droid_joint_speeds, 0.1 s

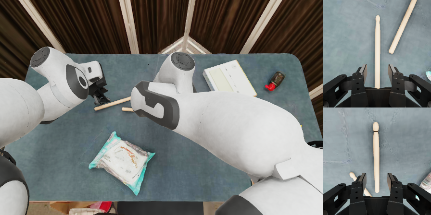R joints 14 23 12 -121 21 150 54, 536 41 110, 1 29 -96, -100 4 0, 40. L joints 0 17 2 -128 -32 148 52, 563 247 112, 12 -27 -96, -92 -39 0, 40. Camera 212 -16 876, 37 3 -93, 5 -100 -1

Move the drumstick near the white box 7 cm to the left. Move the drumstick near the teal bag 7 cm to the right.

[0.05, 0.21, -0.05, 0.03, -0.02, 0.16, -0.01, 0.53, 0.02, 0.25, -0.04, 0.08, 0.01, 0.12, 0.04, 0.53]
